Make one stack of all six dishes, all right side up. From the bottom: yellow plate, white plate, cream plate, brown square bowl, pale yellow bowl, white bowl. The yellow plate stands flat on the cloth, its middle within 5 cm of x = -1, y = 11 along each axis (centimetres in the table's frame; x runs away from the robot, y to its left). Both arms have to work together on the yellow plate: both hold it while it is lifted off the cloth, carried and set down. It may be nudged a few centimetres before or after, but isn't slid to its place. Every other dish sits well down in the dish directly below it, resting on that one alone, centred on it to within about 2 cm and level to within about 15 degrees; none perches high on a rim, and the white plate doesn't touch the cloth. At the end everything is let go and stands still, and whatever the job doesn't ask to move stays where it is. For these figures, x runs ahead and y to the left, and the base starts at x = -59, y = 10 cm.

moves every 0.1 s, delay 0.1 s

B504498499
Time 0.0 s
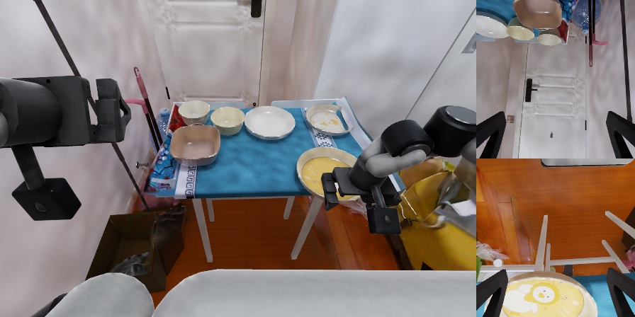C546 R560611323499600499400499502089e620553263 L451546321502560580400505499089e416562226

R499501498 B509495500
R499501498 B513493500
B516491500
B517491500
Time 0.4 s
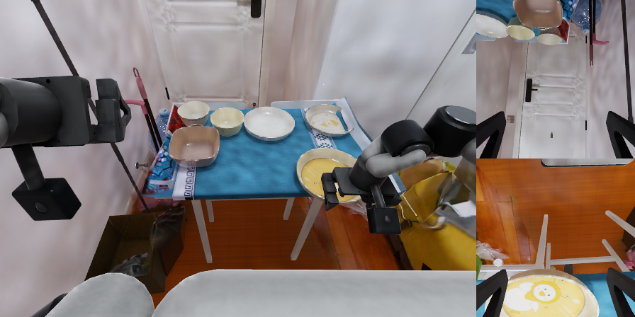C547 R562614321499600499400499501089e622556262 L452549317501560580400505497089e418565221

B517491500
B517491500
B517491500
B518491500
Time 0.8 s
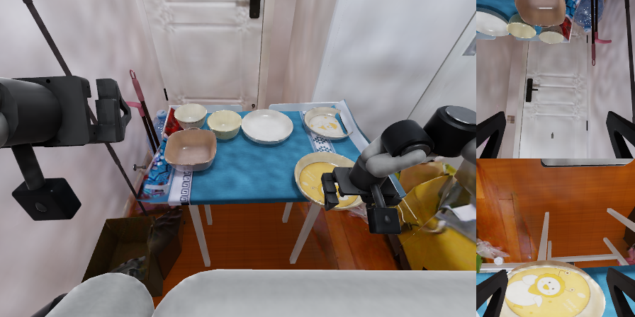C546 R564615323499600499400499502089e624557263 L455549321502560580400505499089e419566225

B518490500
B518490500
B517490500
B517490500
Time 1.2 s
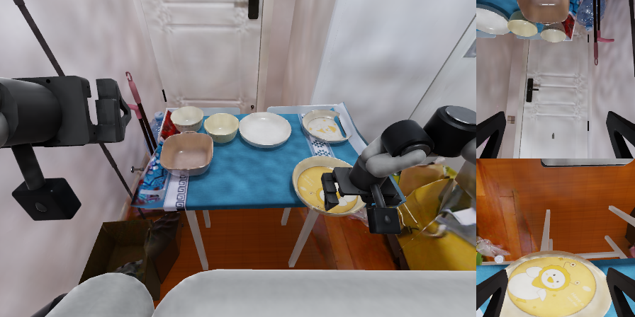C546 R561614320499600499400499501089e621556261 L452549317501560580400505498089e418565221

B517491500
B517491500
B517491500
B517491500
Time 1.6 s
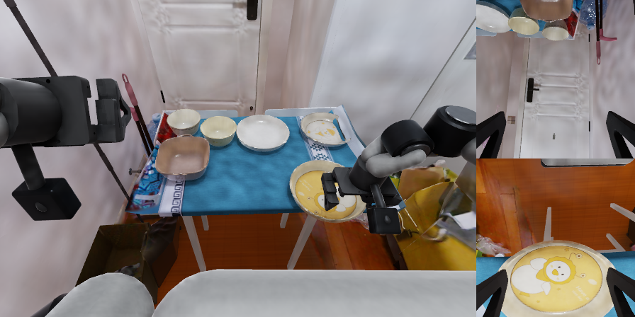C546 R566617322499600499400499501089e626559263 L456552319501560580400505498089e422568223

B517490500
B517490500
B517490500
B517491500
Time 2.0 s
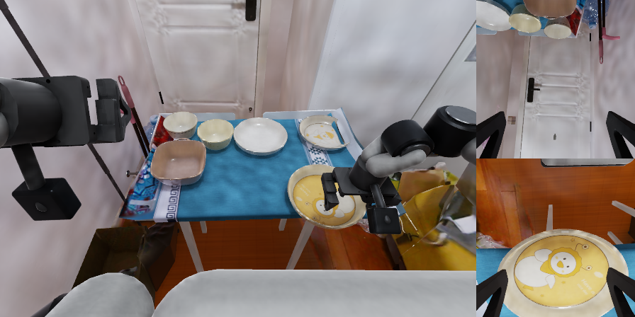C546 R561611322499600499400499500089e621553263 L452546318501560580400505497089e418562222

B517491500
B517491500
B517491500
B517490500
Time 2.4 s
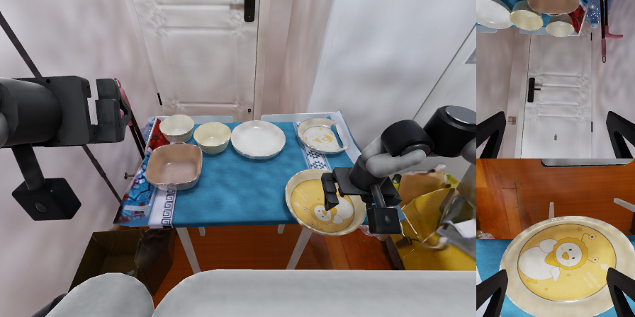C546 R557609320499600499400499501089e617551260 L448544317501560580400505498089e414560221

B517490500
B517490500
B517491500
B517491500
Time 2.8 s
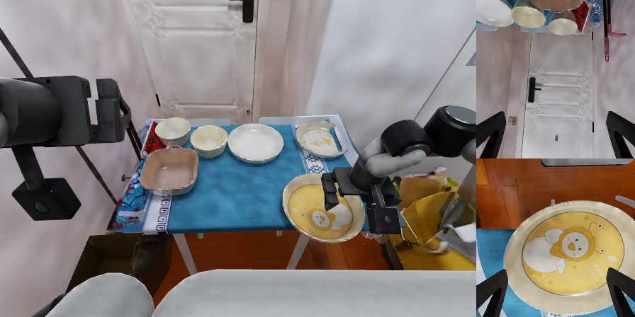C546 R566615322499600499400499501089e625557262 L456549319501560580400505498089e422566224

B517491500
B517491500
B518490500
B518490500
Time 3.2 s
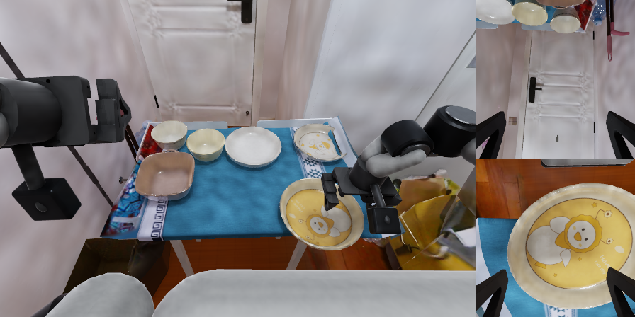C546 R562614322499600499400499500089e622557264 L452549318500560580400505497089e419565222

B518490500
B513493500
B508495500
hold
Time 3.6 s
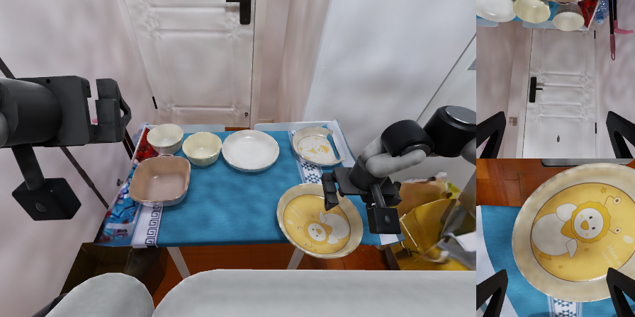C546 R558615320499600499400499502089e617557259 L448550318502560580400505499089e413566222

hold
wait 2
R502499500498502496494 L503506501497508489494
R503497500497504492494 L506512502495516478494
R503495501497505491490e498487511 L506515503494519472490
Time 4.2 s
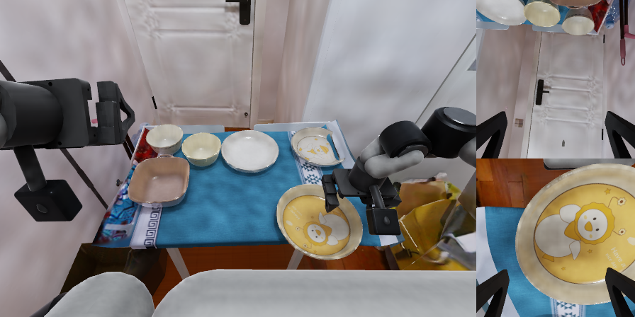C546 R559616321501600497400501502087e618557263 L450551319508561579400509502087e414566224

R503493503499505491493e499482511 L508514503494519472494e501521514
R506493505501505491490 L512516504493519473490e500520518
R508494505502505491494 L514514504494518473494
R506497500502505493490e501480503 L518515504493517475490
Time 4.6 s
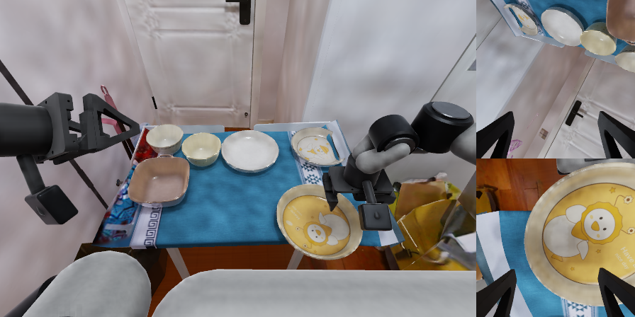C546 R559614321513599493401513509072e617552267 L455561321557556561419553527072e415575229

R506496499503505494493e502478501 L520519505492516477494
R505494501505504496490 L524520505493515481490
R503496499506503498494 L525521505493514482494
R503499497507503501490 L528521505493512486490e500505517
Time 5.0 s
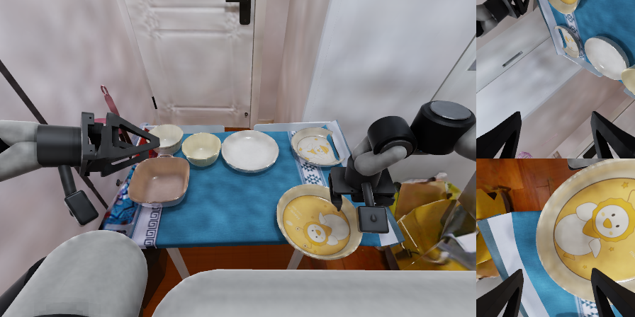C546 R561613321520598496403520516059e618545266 L464571323583540538447578533060e416581236

R504501496507504502494e503467489 L530521506492511488494e497501516
R507501496507504503490e501459488 L533524506492509493490
R507497498509503504494 L536525506492508496494
R508494503511503505490 L536522507493506500490
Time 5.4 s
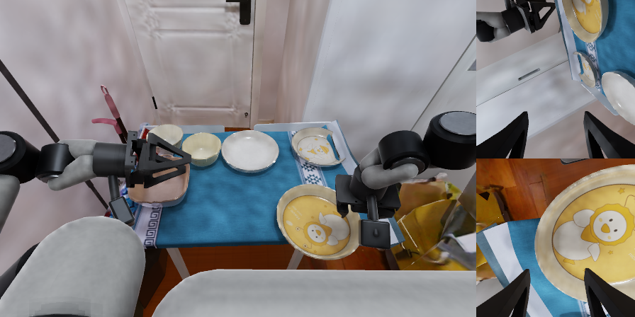C546 R562615318515599503403514522047e619534262 L477582324593532521463589528047e416583243

R506497498509502507494 L537522506493506502494
R506496502509502509490 L536524506494504507490
R507496502508501510494 L535525507494502510494e493484524
R507497500507501511494 L534523505495502513494e494483525
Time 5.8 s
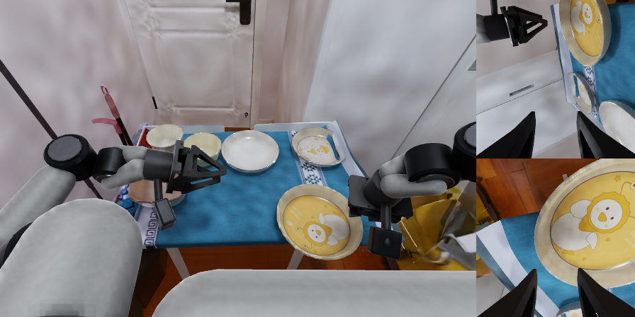C546 R563614317503599515403499526034e617521255 L492593326593536510462590520034e415581252

R507498499505501511500 L533522504495501515500
R508499499504501512500 L531519505496500517500
R509499500502501513500 L530517505496500518500
R513501499500501513500 L528514505496500519500
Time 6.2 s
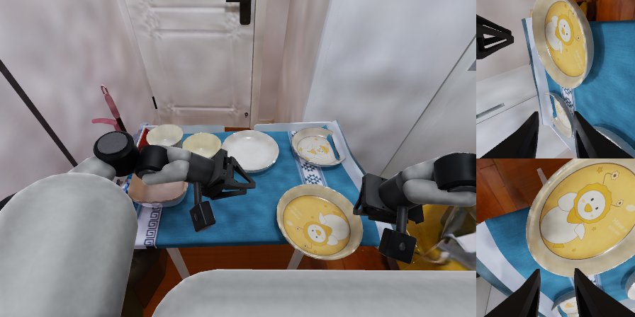C546 R565613317485596522405480526030e616514250 L506604327582557505443581513030e415576262

R510500500499500513500 L527512505496499519500
R509500499497499513500 L524510505496499520500
R508499501496499513500 L523509504496499520500
R508497504495500513500 L519507503497499519500
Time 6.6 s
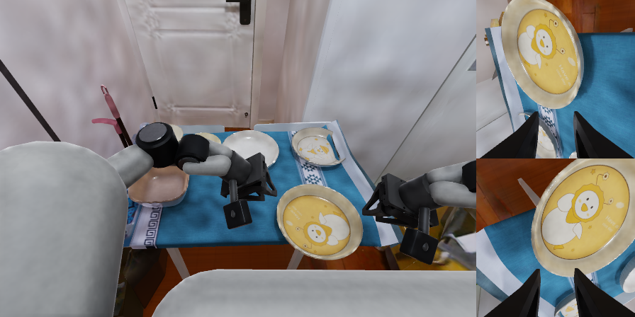C546 R569613317468593520410464526030e615513249 L517611327563578500423563507030e420574273

R506498503495500513500 L518506502497499518500
R502499502497500508500 L510502502498500510500
R500500501499500503500 L505498502
R497499500 L499499503
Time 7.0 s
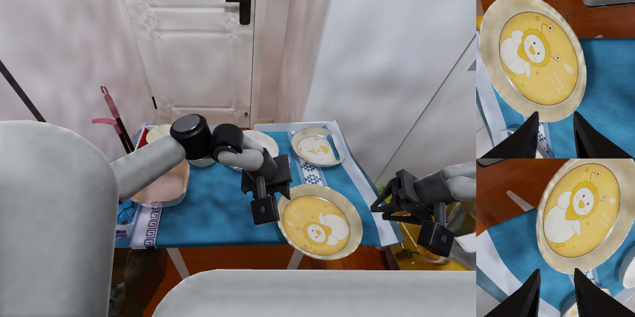C546 R572613318458589515415455528030e616515251 L523613327547588497412548505030e426573281

R498499501 L499500502
R498499501
R498499501
hold
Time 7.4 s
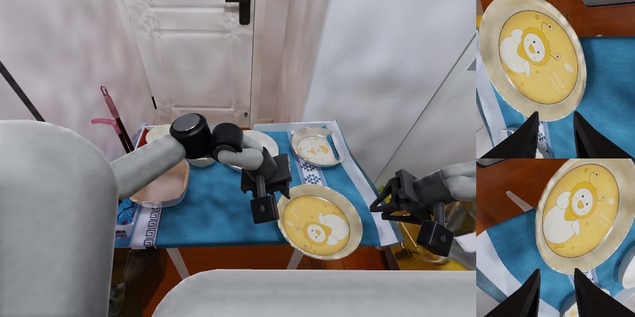C546 R572613318457589515415455528030e616515251 L522613327547588498412547505030e426573281

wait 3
R499512499 L499512500
R498523499 L499524499
R496539499 L501541497
R495548499 L504548495
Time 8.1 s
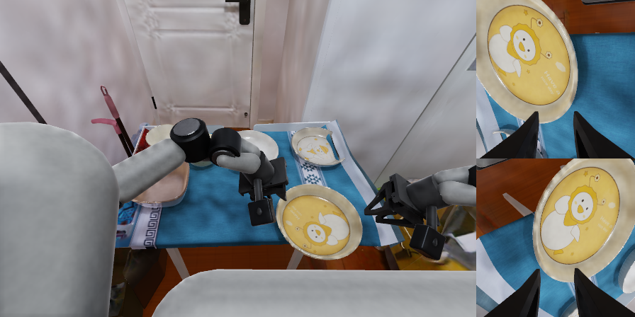C546 R570616318455588515416453527030e617518253 L521616328546589499412546505030e426574281

R491542498 L508540494
R490531499 L512528493e515523492
R496516501 L510513495e511515495
R502508501 L506504498
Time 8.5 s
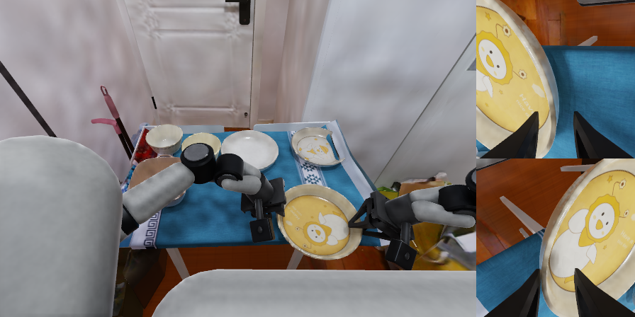C546 R566631318454587514417451527030e619529257 L523632327547588498412547504030e431583277

R504503500500500498470 L500502499500500501470
R506502500500500498470 L500501500501500501470
R502500500500500499483 L500500499501500500484
R499499500500500500493 L502499498500501499495
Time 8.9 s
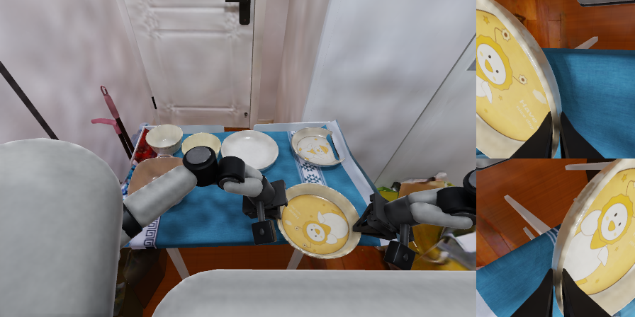C546 R568633318456589514416454528007e619531258 L523634327546589498411546504006e432585277

R499499500500500500493 L502498499500501499495
R499499500500500500493 L501499499500500499495
L501499499
L501498499
L501499499
L501499500
L502499500
L502499500
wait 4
R499489500 L501488500
R499478500 L501478500
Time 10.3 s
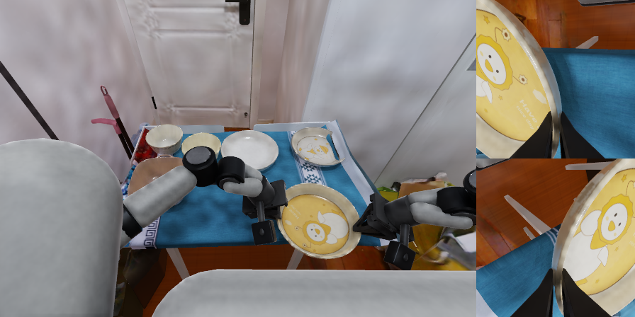C546 R568632318456589514416454528007e619530257 L523634327546589498412547504006e431584276

R484473508501495501493 L484473500500496500495
R470476516501490501493 L468475501501492501495
R451486523500486501493 L451488501500487501495
R443493526500484501494 L442499501499484501495
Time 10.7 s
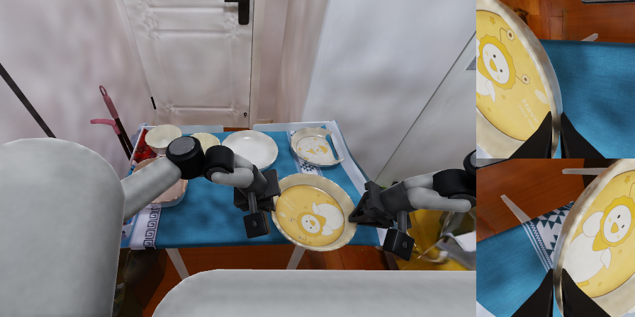C546 R561624322456589511413455521007e618531259 L516624327547588502412547499006e424578273

R438498526500483502494 L440504499498483501495e464470464
R438498526500484503494 L441504499499483502495e468463468
R439497526500484502494 L443504499499484502495
R438496525500484502494 L444504499499484502495
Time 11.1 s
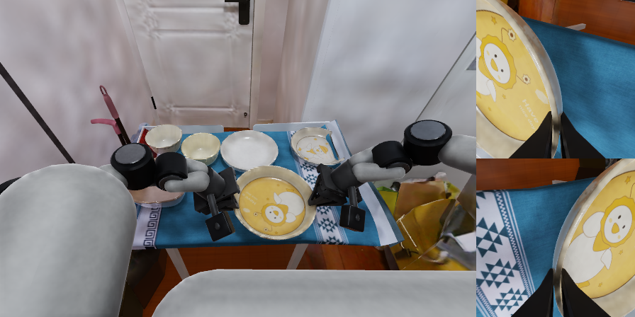C546 R539624332455589501411455502007e613549274 L494623328546588512415548479006e410565262

R437497525500484502494 L445504500499484502495
R438498524500484502494 L447505500499485502495
R457511514500489502494 L464518500499491503495
R477524505500494502494 L481530500499496503495
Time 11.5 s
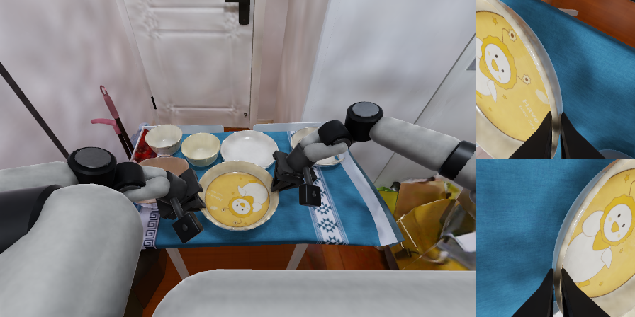C546 R518625342456589493412455485006e598562290 L475624329543588521421548462006e404541259

R491524498499498502494 L495529498
R495518495497500503494 L496521498
R496505499 L495508502
R495501499 L496504503
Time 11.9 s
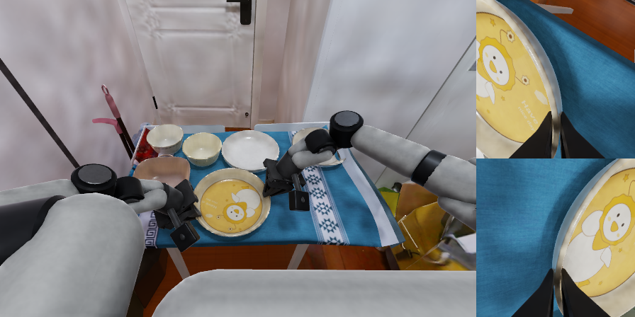C546 R516633343456590491412456482007e593568292 L473633328543588521422548459006e404547257

R495501497 L495503501
R495501497 L496503501
R495501497 L495503500
R495501497 L495503500
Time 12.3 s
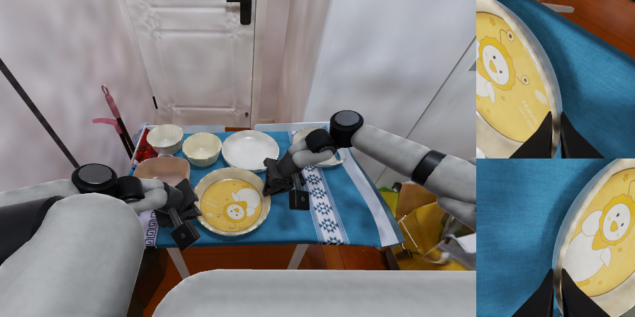C546 R516633344456589492412455482007e592568292 L473633329543588521422548460006e404548257

R495501498 L495503500
R495501498 L495503500
R495501497499499501516 L495503500500500502517
R495501497499499501516 L495503500500500502517
R501490498499499501514 L491493498500500502514
R512480501 L485483496
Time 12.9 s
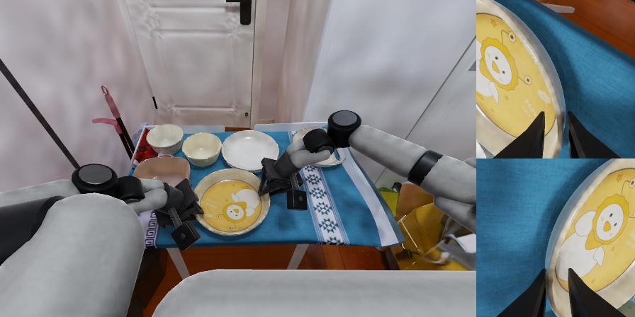C546 R514632343455589491413454482020e592568292 L473633328544587521422549460020e404546257

R517469516500505499500 L482471498499494504500
R518463533502509499500 L479466501499489505500
R521472552502516498500 L478473504498481505500
R526483565501521497500 L473483507497475506500
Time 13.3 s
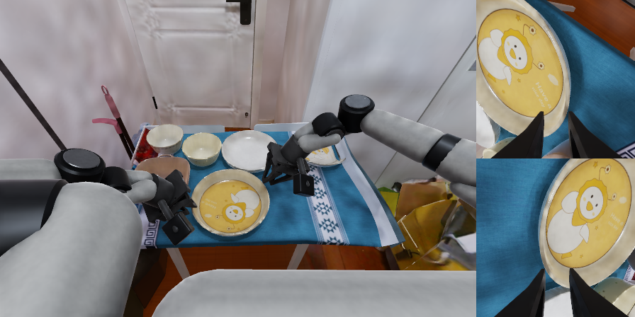C546 R517621349452587492413451488021e594562294 L469622327541588524427547451021e406526260

R525488569501522498507 L474488506496473505500
R519485565501521499507 L477485508497474504500
R514486552501516499506 L477482512498473505506
R511489540501512499500 L477485507496473505506
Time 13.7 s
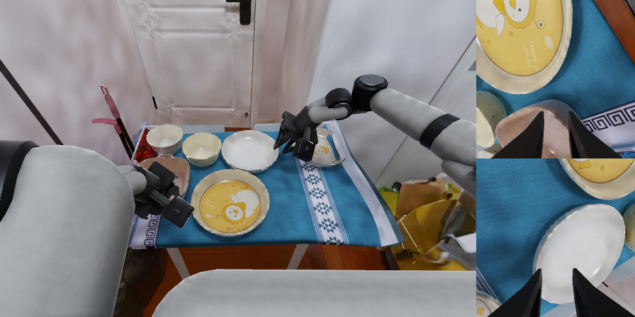C546 R527617373453588506413453513028e589558299 L460617329526591532449541424022e408518255

R506494521500506499500 L479484508497473504505
R504498508 L478483508497473504500
R505499503 L479486505496474503500
R506498502 L479486505496475503500
